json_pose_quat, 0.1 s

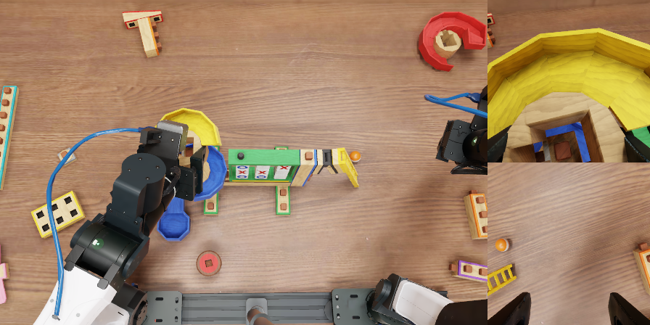R 270 -355 220, 28 -10 -96, -32 -95 0, 52. L 273 131 228, 79 -30 -53, -29 -95 12, 63. Camera 26 42 910, 31 -2 -95, -1 -100 2
{"right": {"position": [0.270, -0.355, 0.220], "rotation": [0.025, 0.976, -0.161, 0.145], "gripper": 0.052}, "left": {"position": [0.273, 0.131, 0.228], "rotation": [0.120, 0.869, -0.099, 0.470], "gripper": 0.063}}

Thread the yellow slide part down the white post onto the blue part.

{"left": {"position": [0.272, 0.133, 0.237], "rotation": [0.121, 0.866, -0.100, 0.475], "gripper": 0.022}}
